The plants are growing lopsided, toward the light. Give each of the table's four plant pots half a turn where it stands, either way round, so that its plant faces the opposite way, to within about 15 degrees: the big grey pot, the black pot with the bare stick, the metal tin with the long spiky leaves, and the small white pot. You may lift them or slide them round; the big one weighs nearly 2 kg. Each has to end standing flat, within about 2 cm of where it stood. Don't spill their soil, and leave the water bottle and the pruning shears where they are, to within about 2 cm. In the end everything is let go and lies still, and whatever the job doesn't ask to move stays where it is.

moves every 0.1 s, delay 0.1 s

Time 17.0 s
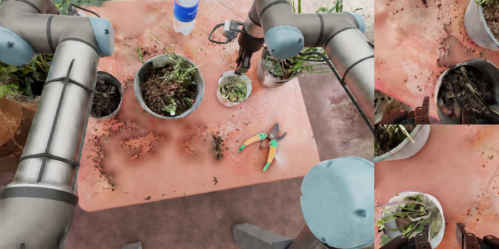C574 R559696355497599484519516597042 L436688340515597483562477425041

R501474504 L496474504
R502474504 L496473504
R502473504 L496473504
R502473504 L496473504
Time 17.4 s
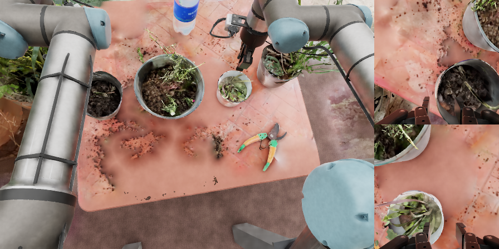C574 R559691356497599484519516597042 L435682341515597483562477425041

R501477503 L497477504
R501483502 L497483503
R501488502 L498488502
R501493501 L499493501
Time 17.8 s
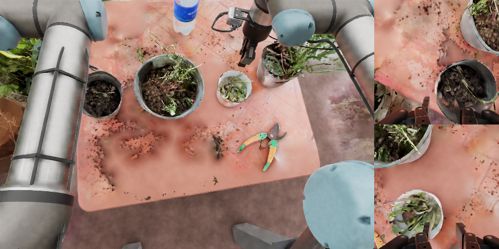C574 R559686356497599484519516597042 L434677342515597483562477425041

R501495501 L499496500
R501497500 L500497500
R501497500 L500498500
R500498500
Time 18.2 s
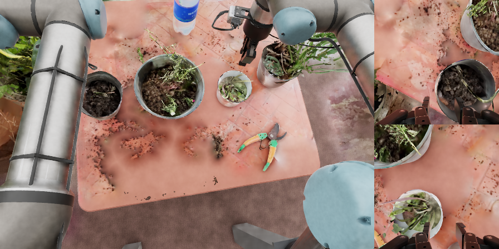C574 R560685357497599484519516597042 L434677342515597483562477425041

hold
hold
hold
hold
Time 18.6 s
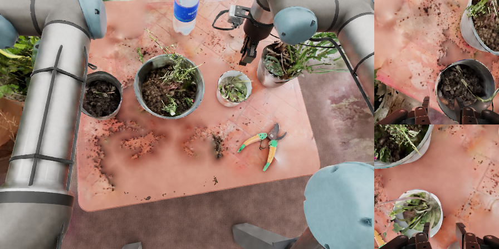C574 R560685357497599484519516597042 L434676342515597483562477425041

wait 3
R501500500501501500500 L506501499500501501500
R503500500501503499500 L512502499501501502500
R504501499501504499500 L517502498501502503500
R506501499501505498500 L521503498501502503500
R506501499501506498500 L523503497502502504500
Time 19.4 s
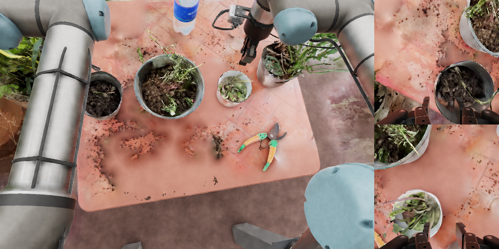C574 R560685357497599485521515597042 L437676342513598484561479424041

R507500499502506498500 L524503497502502504500
R507500499502506498500 L524504497502502504500
R506500499502506498500 L521503497501502503500
R506500499501506498500 L521503497501502503500
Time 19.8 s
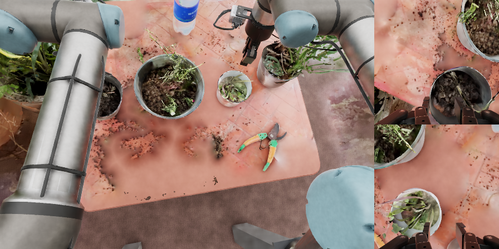C574 R561685356498599487526513596042 L442677342510598485561482423041

R506500499501506498500 L522503497502502503500
R506500499501506498500 L523503497502502503500
R506500499502506498500 L524503496502502503500
R506500499502506498500 L524503496502503503500
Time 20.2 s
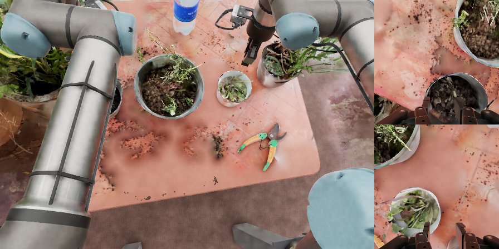C574 R563685356499599488531512594042 L448677341507599486560485421041

R506500499502506498500 L524503496502503503500
R506500499502506498500 L524503496502503503500
R505500500501505499500 L520502496502502503500
R505500500501505499500 L520502496502502503500
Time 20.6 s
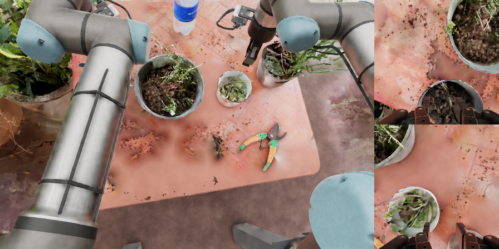C574 R564685356500599490536509593042 L453678340504599488558488420041

R505500499501505498500 L520502495502502503500
R506500499502506498500 L521503495502502503500
R506500499502506498500 L523503494502502503500
R506500499502506498500 L523503494503502503500
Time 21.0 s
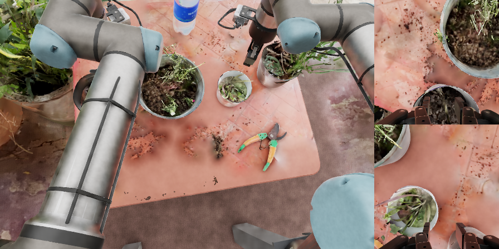C574 R565685356501600491540508591042 L458678339502599490557490419041

R506500499502506498500 L524503494503502503500
R506500499502507498500 L524503494503502503500
R505500499501505499500 L519502495502501502500
R505500499501505499500 L518502495502501502500
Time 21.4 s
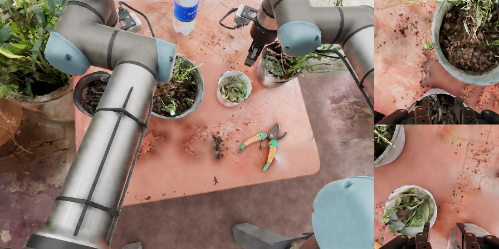C574 R566684356503600493545505589042 L464679338499600492556494417041

R505500499502505499500 L519502494502502502500
R506500499502506498500 L520503493502502503500
R506500499502506498500 L522503493503502503500
R506500499502507498500 L523503492503502503500
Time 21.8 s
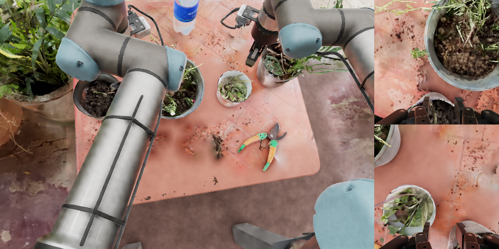C574 R567684356503600494548504587042 L468679336497600494555496417041

R506500499502507498500 L523503492503502503500
R506499498502507498500 L522503492503502502500
R506499498502506498500 L522503492503502502500
R507499498502506498500 L522503491503502502500
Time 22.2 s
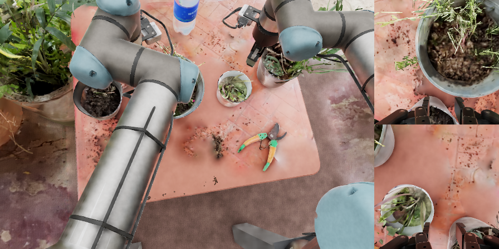C574 R568684356505600496553501585042 L473680334495600496554500416041

R507500498502507498500 L522502491503502502500
R507500499502507498500 L523502490503502503500
R507500499502507498500 L523502490504502503500
R507500499502507498500 L523503490504502503500
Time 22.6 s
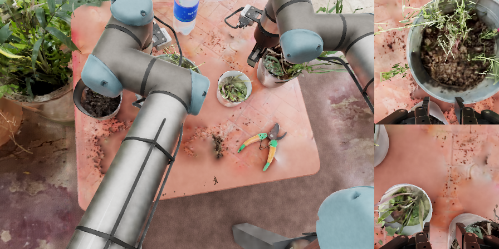C574 R570684355506600497558499582042 L479680332493600499552503415041

R506500499502506499500 L521503491503502502500
R506499498502506499500 L521503490503502502500
R506499498502506499500 L520503490503502502500
R506499498503507499500 L521503489504502502500
